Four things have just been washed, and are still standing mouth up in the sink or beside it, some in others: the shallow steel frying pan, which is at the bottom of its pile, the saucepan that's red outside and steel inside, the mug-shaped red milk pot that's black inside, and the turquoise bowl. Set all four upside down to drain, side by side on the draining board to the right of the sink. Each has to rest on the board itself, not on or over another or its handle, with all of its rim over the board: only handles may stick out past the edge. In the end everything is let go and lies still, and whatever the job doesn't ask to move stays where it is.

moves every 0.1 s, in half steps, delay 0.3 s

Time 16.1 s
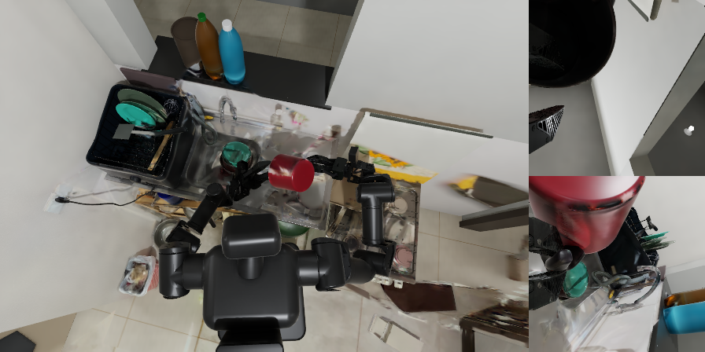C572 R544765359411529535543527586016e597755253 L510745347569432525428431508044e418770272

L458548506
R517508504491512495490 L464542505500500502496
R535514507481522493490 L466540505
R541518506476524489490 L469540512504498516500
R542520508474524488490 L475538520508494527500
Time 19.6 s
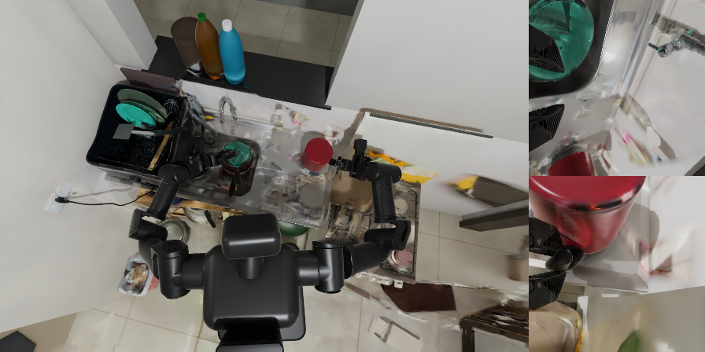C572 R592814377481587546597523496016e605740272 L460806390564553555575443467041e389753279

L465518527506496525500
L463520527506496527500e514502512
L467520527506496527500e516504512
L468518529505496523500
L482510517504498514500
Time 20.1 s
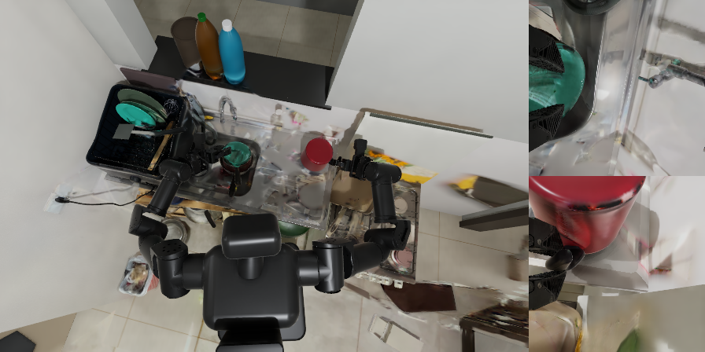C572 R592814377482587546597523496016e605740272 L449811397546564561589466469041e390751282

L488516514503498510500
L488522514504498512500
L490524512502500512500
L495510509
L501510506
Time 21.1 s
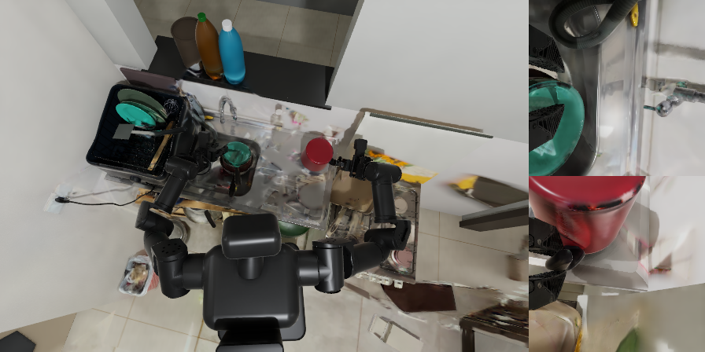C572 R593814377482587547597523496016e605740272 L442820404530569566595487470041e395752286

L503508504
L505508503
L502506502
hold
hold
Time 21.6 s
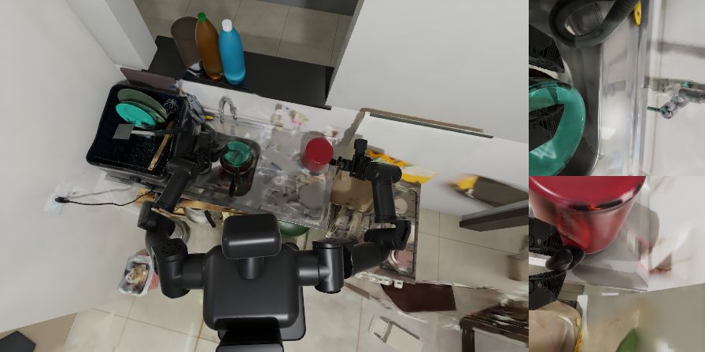C572 R593814377482587547597523496016e605740272 L442823405530569566595487471041e396752287

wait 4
R500506502494500501490 L505520503491502493500
R501510504490502501490 L507536505484504488500
R497506508492502503490 L501528506487502492500
R495504509494500503490 L499522508494500499500
R497506505492498503490 L501522508
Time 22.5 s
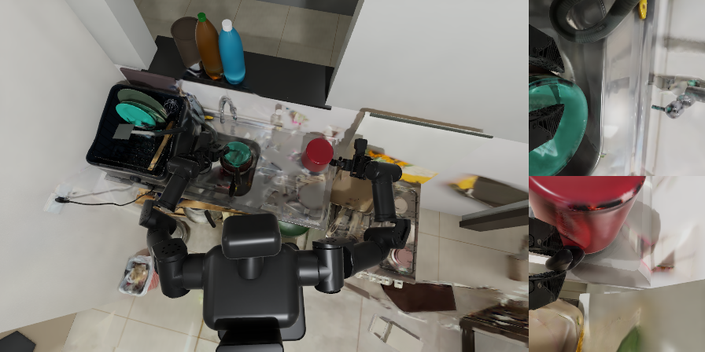C572 R593815377482588544597522495016e605739274 L444826405534570562593482469041e398752289

R497506505492498503490 L505522503
R497502507 L502516502
R495502505496500501490 L502510502
R494508501e503490508 L502508502
R494508501e506490501 L500510502
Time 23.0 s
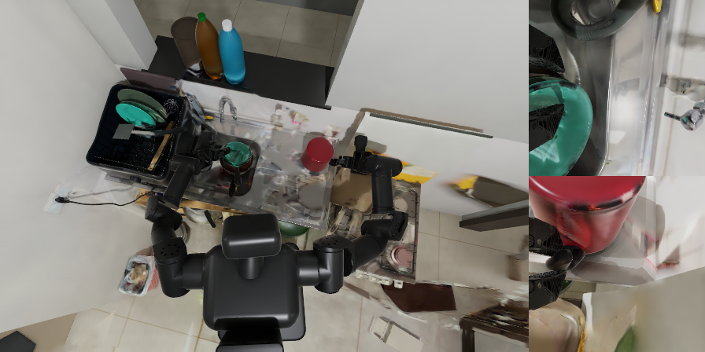C572 R594817378481590539597524493016e602738281 L444832407536573559593479470041e403751293

R504508497 L500510502
R504508497 L500510502
R500508498 L502506502
R500510498 L502506502
R498508498500500500518 L500504502500500500460
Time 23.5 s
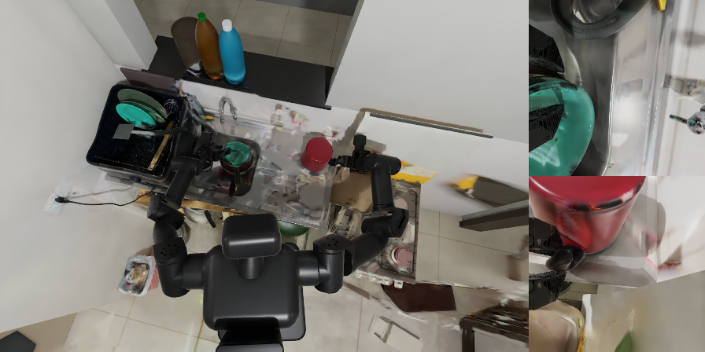C572 R593818378480591537597524493016e602736282 L444835407536573559593479470041e405751294

R495504497500500500518 L500502500500500500460
R495504497500500500515 L500500500500500500470
R501508494498500500506 L502502498500500498489
R501508494 L500502498500500498488
R499506494 L500500498500500500488
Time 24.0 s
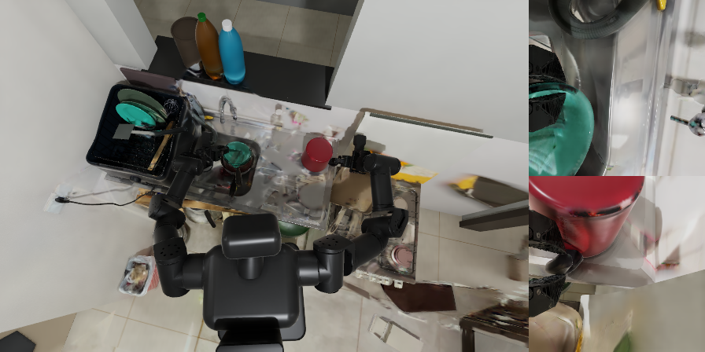C572 R593818379480590539597524493029e602736282 L444835408536572559593479470012e406751295

R497504496
R498502498
hold
hold
hold
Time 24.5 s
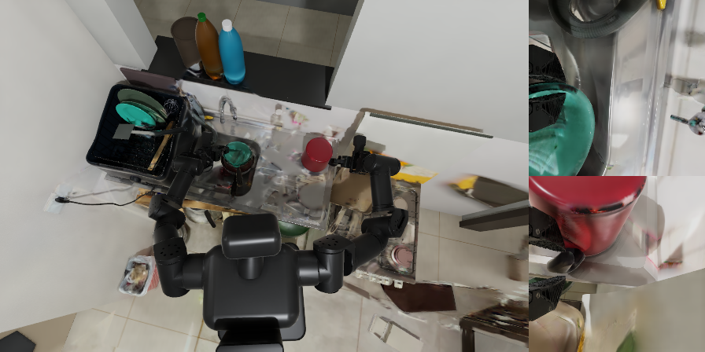C572 R593819379480590538597524493032e602737282 L445835408536572559593479470012e406751295

hold
R501494496 L500494500
R501488494 L501488504
R506466485 L499478508
R509452479 L500472512
R512462484 L500476512
R510470486 L498478514
R506470485 L496478515
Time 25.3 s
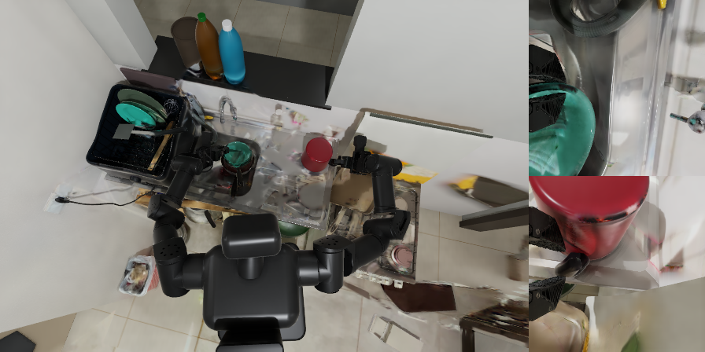C572 R592815376479590537597525493032e604736280 L445834407536573558593478470012e405751295

R508470489e522474485 L496476515
R508476489e522472485 L496478513
R514484488 L498482512
R507486493 L497486510
R503488495 L495488509502500500490
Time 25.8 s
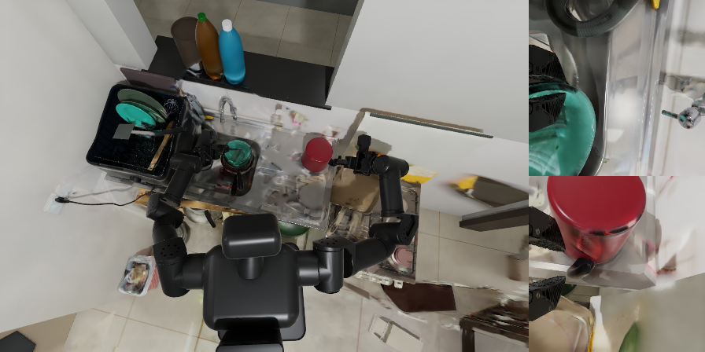C572 R593807373479590538596525493032e608733276 L445831408536573558593478470012e405750295

R505488495 L495488509502500500490
R505488495e511480494 L495490509500500502490
R505488495e513478494 L497492508
R509490495 L497490508
R506492499 L501492506
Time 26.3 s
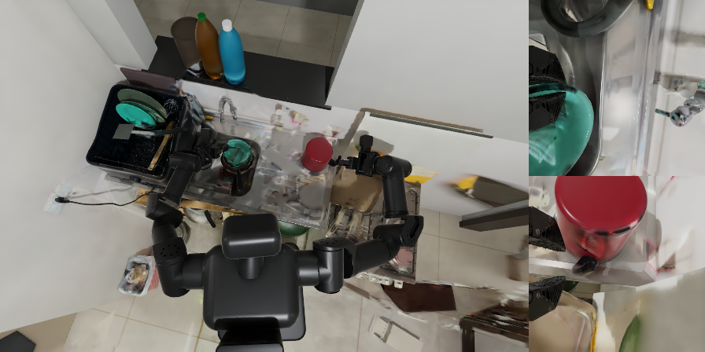C572 R594804371479590538597525493032e610730275 L445829409537573558593478469010e404749295

R502496502 L501494506
L499494506
L499494506
L499494506
L499496504
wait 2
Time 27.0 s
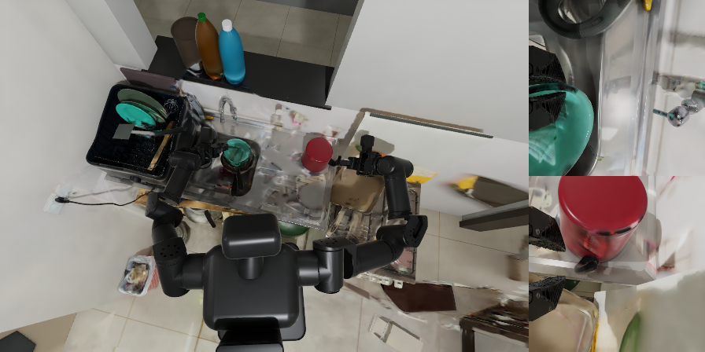C572 R595803370480591537597524493032e611727273 L445828409536573558593478469010e404749296

R482488503512494496508
R462478503523486493508
R454484492523482491506
R456490488523482489500
R454490490525482488500
R454492488525480488500
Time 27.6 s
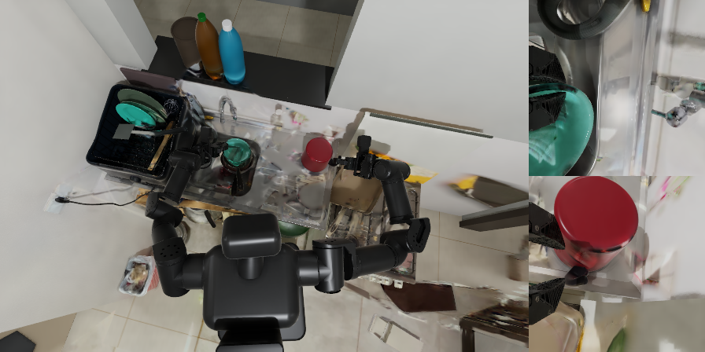C572 R589798373480586547598522501038e614726268 L445828409536573558593479469010e404749296

R452498487522480487500
R450498489522480487500e501508465
R448498491524478486500
R449500493524478486500
R450508491522478487500 L499482506502498500490
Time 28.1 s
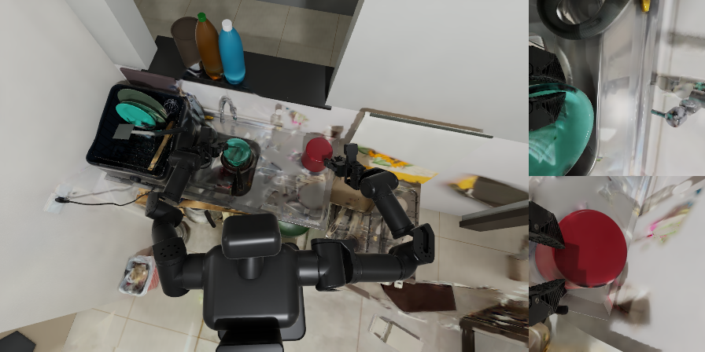C572 R578793373480574564597507522039e617723257 L445828410536573558593479469010e404749296

R451508493522476487500 L500462514
R452512491520476485500 L498452514
R454514492520476483500 L496450515
R455514494520476483500 L501454504
R455516496520476485500 L507458495
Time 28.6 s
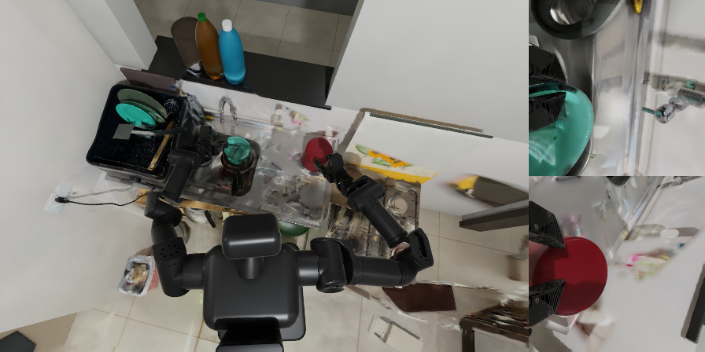C572 R566791374475560576590486541039e617725252 L445823411536572559593479470010e403748297

R455514498520476483500e487530496 L514460488500502502490
R460518500520478481500 L518462485
R458516502520480483500 L527466492504506512490
R458520500520480481500 L534474499505508520490
R456520500519480479500 L549476503505510521490
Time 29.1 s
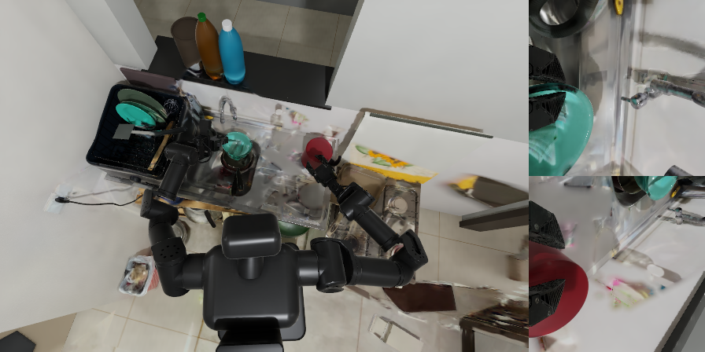C572 R555794374467549581574461554039e615730251 L447811411535572560593480469010e401745297

R456520500519480477500 L551476505505510521490
R452518503519482477500 L549476503505510521490e537498521
R450518503519484475500 L547474503505508520490e539498519
R450516503518488473500 L549472503504508514490
R450514505516492471500 L543470504504508516490
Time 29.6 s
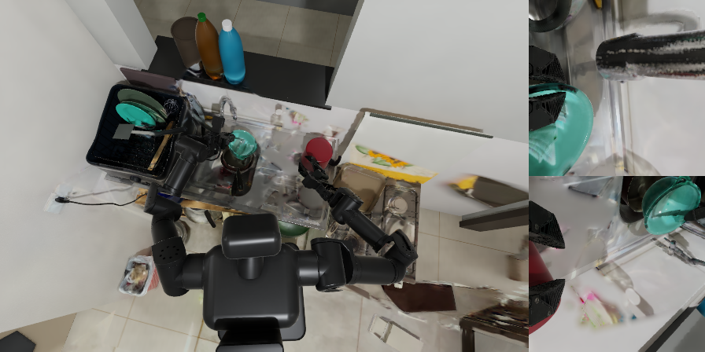C572 R544798374461541582553437557039e611737253 L456805412525575561593499463010e405744301

R444510504514496472500 L541472502504506516490
R440504503514498472500 L547470501504508514490
R437502501512500470500 L545474502502508516490
R437502501512504470500 L545476504503508518490
R436498501510506470500e434558530 L545478506505510520490
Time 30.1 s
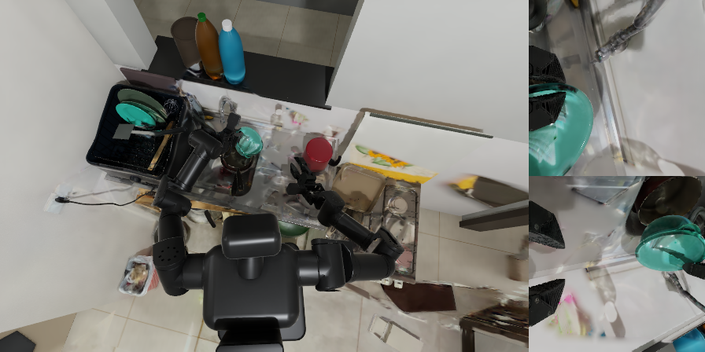C572 R533802375466538586527417548039e604746257 L466797413517576563590514458010e414741306

R434498501506506469500 L543480506505512521490
R434496503504508469500 L545484506503514524490
R436496507503510467500 L546486508506514525490
R441496512504508473500 L542488508506514525490e544456522
R448498518503504479500 L537494505503512522490e539456519
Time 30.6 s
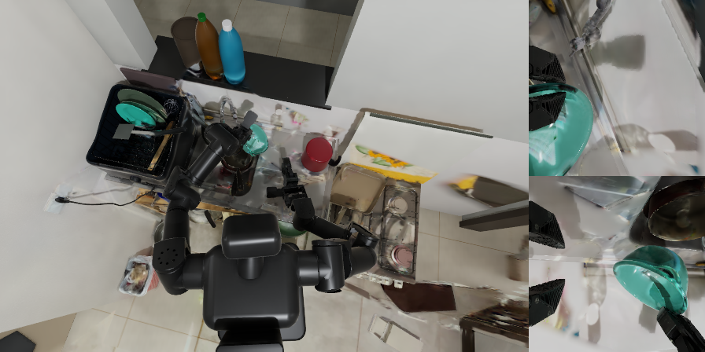C572 R521803376483540590502409540039e590758265 L477791415510575565582531452010e425735312

R464500517502504484500 L521492509505508520490
R475498512501502492500e463512511 L513496504502504512490
R488502512e479512495 L510500501501504510490
R498512512 L508500503501504510490
R498510512 L512502500501506510490
